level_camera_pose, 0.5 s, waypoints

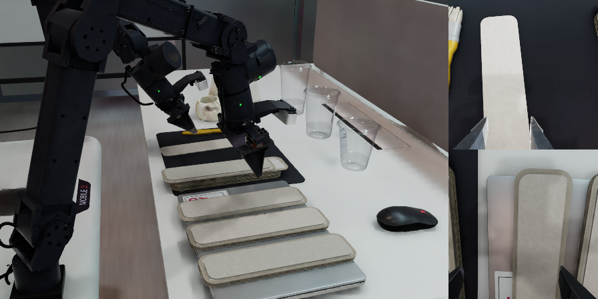R 48 381 815, 23 97 8, 30 0 -95, 80. L -79 411 1075, 59 79 14, 24 -1 -97, 36. Camera 475, 0 40 92, 100 0 0
R512595454523597508530500405080 L480603519559579514524499403036

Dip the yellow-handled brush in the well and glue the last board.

R501599482523597507529500404080 L473603542579558518521501402036
